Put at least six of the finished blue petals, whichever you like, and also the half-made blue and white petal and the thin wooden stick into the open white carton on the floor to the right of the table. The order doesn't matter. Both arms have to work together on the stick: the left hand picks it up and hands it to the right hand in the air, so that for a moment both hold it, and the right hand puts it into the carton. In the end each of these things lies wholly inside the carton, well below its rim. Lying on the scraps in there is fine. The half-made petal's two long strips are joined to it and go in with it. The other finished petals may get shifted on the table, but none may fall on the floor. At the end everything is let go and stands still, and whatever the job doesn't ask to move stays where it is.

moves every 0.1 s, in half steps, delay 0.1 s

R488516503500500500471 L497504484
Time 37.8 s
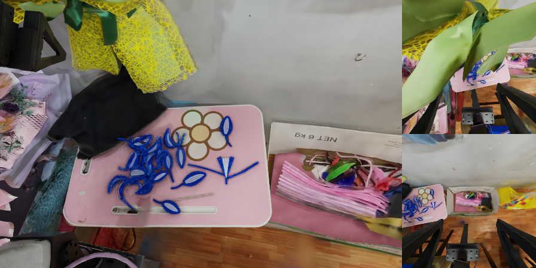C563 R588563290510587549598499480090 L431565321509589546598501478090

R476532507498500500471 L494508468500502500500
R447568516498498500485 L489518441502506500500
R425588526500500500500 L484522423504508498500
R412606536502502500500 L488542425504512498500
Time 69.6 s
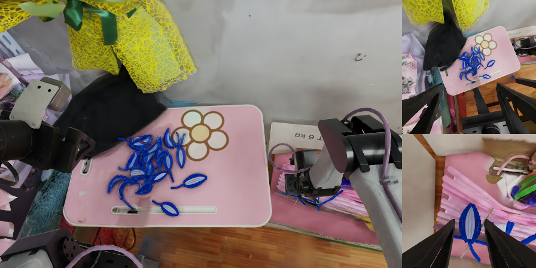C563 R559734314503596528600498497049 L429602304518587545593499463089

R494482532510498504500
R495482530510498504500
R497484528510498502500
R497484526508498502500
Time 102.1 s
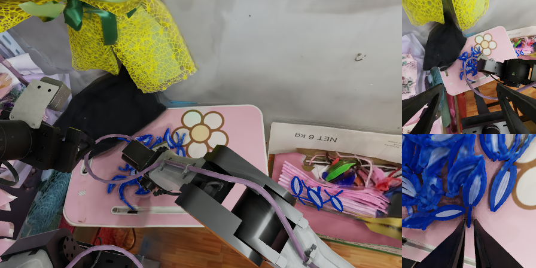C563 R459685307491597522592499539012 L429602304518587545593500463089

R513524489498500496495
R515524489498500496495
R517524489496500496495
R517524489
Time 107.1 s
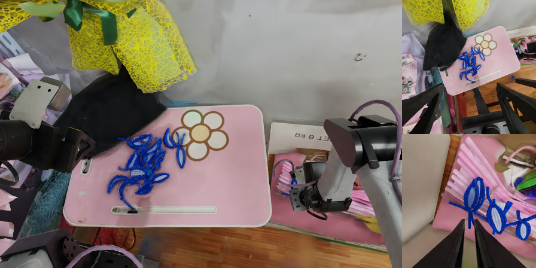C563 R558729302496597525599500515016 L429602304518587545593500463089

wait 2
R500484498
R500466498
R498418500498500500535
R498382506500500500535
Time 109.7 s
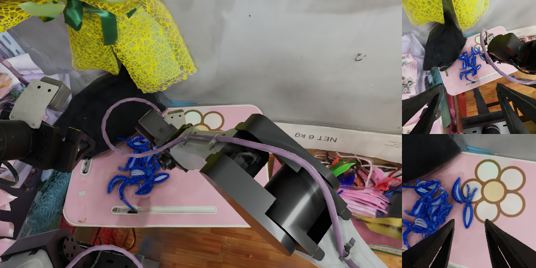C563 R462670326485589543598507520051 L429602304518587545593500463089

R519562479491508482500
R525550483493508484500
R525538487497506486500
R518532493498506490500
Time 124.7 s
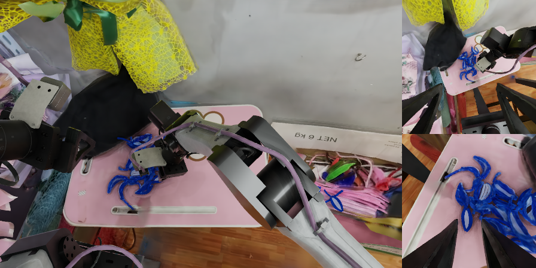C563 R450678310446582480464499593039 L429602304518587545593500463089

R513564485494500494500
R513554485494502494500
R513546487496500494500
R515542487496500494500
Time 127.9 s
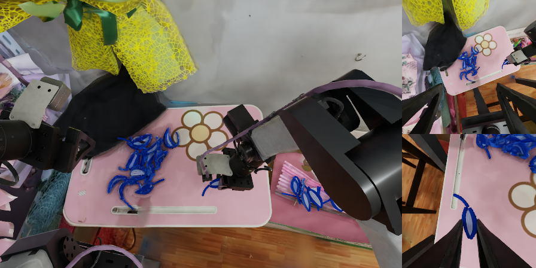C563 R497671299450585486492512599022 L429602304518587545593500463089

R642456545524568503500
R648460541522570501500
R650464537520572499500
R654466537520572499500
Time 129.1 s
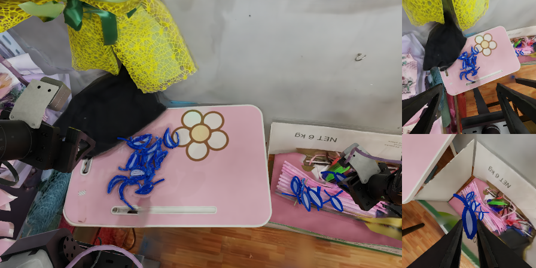C563 R574675298470588537584506553022 L429602304518587545593500463089

R595620517512506493500
R575630518512498493500
R547638518512492495500
R531640517512492495500
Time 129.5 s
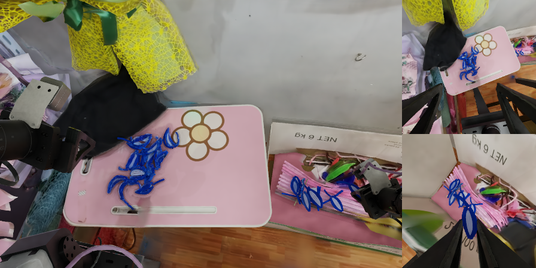C563 R591702297475589538589506545022 L429602304518587545593500463089

R515632517512492497500
R507622514512494497500
R505584516512496499500
R507554516510496498500
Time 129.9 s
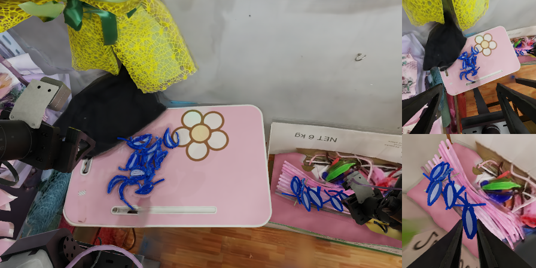C563 R591724297475589539588504547022 L429602304518587545593500463089

R509514518510498498514
R507496516508498498514
R503490512508498500509
R504490510506498500500
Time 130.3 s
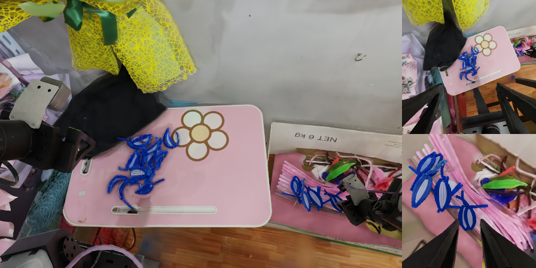C563 R592729298476588540588503548035 L429602304518587545593500463089

R502490508506498500500
R502490508
R502490506
R504492508
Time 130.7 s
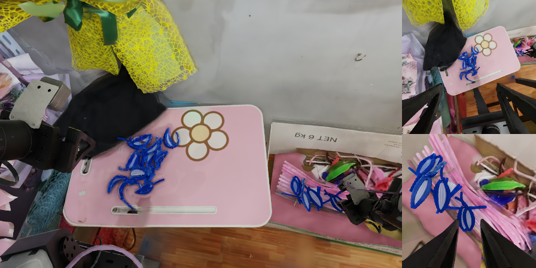C563 R592729299476588541588502548035 L429602304518587545593500463089

R504492508
R504494506
R504494506
R504494504
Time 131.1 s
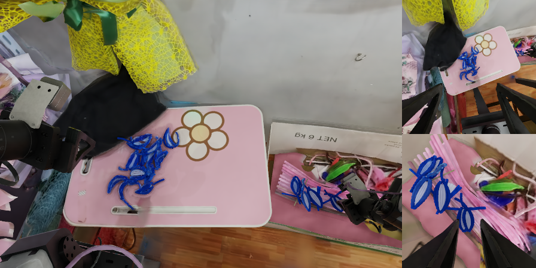C563 R592729299475587542587501548035 L429602304518587545593500463089

R504494504
R504494506
R506494508
R506494508
R506496508
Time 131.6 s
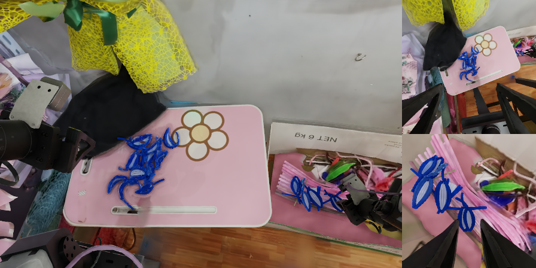C563 R592728299475587542587502549035 L429602304518587545593500463089

R504498504
hold
hold
hold
R500484500500500500524
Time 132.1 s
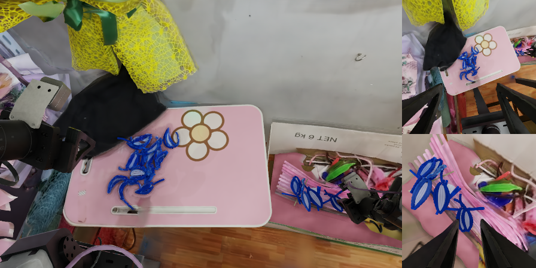C563 R592728300475587543587501549035 L429602304518587545593500463089

R500468498500500502524
R500422500500500500513
R502388502
R502358504
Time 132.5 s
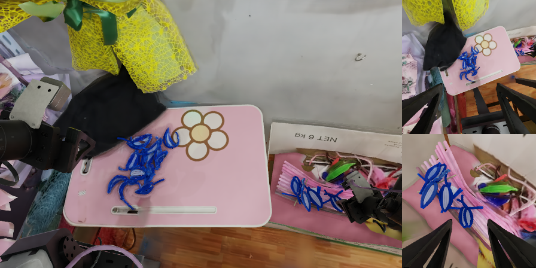C563 R592718299475587542587501548059 L429602304518587545593500463089

R504350506
R502366502
R494382494
R487424481492500508500
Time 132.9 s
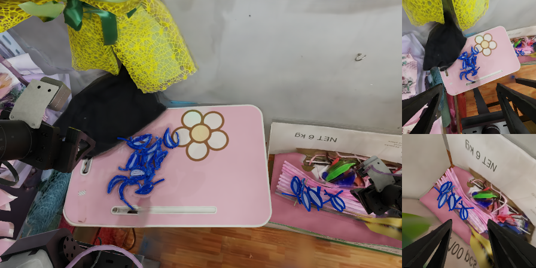C563 R594695302478586546587497548059 L429602304518587545593500463089

R485452479490500508500
R485484479490500508500
R483502477490500508500
R487508481492500506500
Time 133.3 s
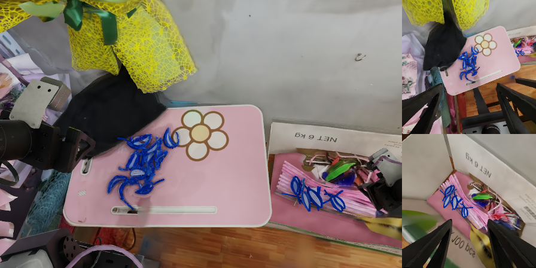C563 R594685301477587544587499548059 L429602304518587545593500463089

R489506485494500504500
R491506488494500504500
R491506488496500504500
R494504492
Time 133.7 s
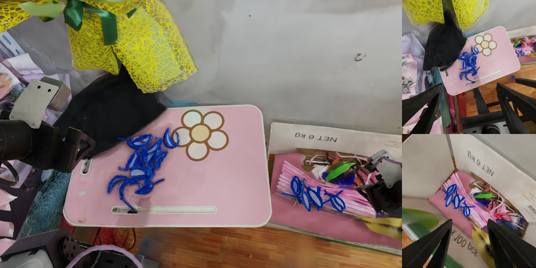C563 R593686300476587543587501548059 L429602304518587545593500463089

R496504494
R496504496
R498504496
R498502498
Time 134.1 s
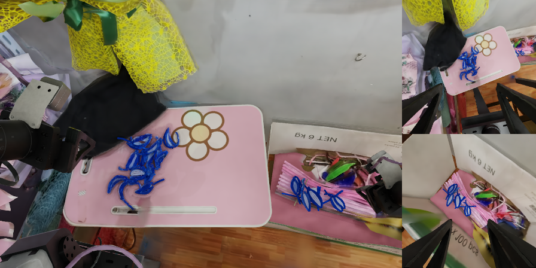C563 R593686300475587543587501548059 L429602304518587545593500463089

R498504498
R498504498
hold
hold
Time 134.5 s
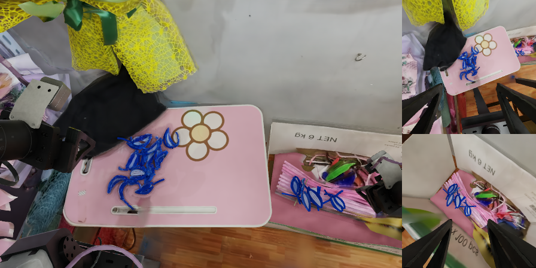C563 R592686300475587543587501548059 L429602304518587545593500463089

hold
hold
hold
R498502498
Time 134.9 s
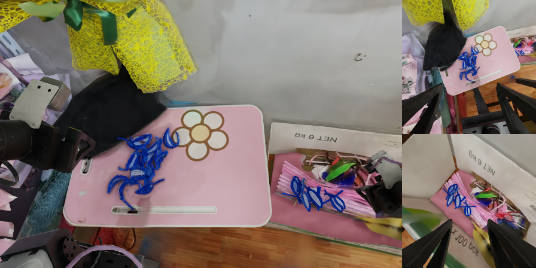C563 R592686300475587543587501548059 L429602304518587545593500463089

hold
hold
hold
hold
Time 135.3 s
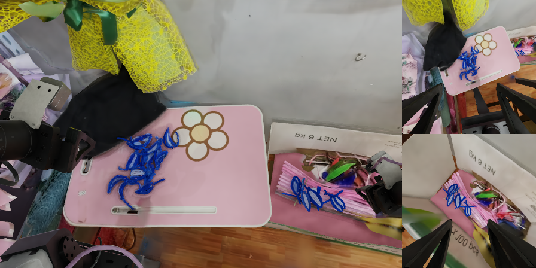C563 R592686300475587543587501548059 L429602304518587545593500463089

done
